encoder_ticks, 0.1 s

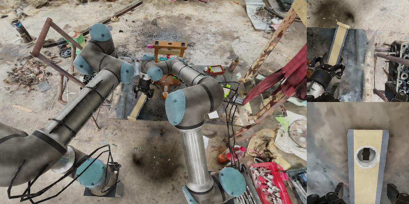R joints 113 -48 75 -100 -75 219, 518 140 24, -37 12 -92, -30 -95 0, 78. L joints 67 -100 105 -106 -86 -24, 488 270 303, 20 0 -98, -3 100 -1, 82. Camera -135 47 1015, 54 1 -84, 6 -100 2
3337,1504,2900,914,1196,4539,78,2816,913,3246,839,1072,1780,82

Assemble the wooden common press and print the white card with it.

3339,1506,2899,913,1191,4543,38,2816,913,3246,839,1072,1780,82
